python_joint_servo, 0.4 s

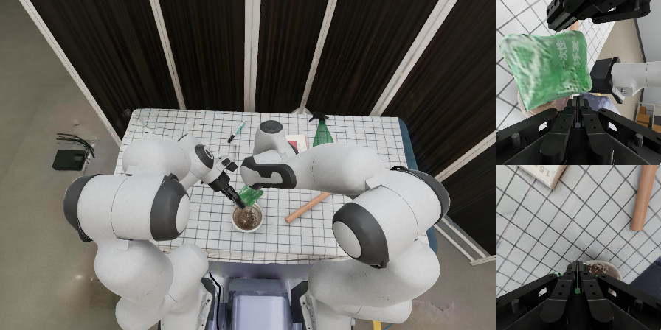R joints -15 5 44 -140 4 139 35, 398 -7 144, -11 5 -99, -80 -60 6, 1. L joints 46 4 -53 -148 -44 115 27, 310 66 146, -43 -62 -66, -54 -41 74, 1. Camera -86 44 1150, 49 0 -87, 2 -100 1
right.servo_j([-0.255, 0.079, 0.771, -2.443, 0.063, 2.429, 0.609])
right.gripper.move(0.001)
left.servo_j([0.798, 0.069, -0.923, -2.584, -0.770, 2.009, 0.463])
left.gripper.move(0.001)

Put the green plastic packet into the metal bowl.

right.servo_j([-0.206, -0.005, 0.821, -2.513, 0.112, 2.308, 0.671])
right.gripper.move(0.000)
left.servo_j([0.801, 0.001, -0.932, -2.677, -0.928, 1.941, 0.553])
left.gripper.move(0.000)
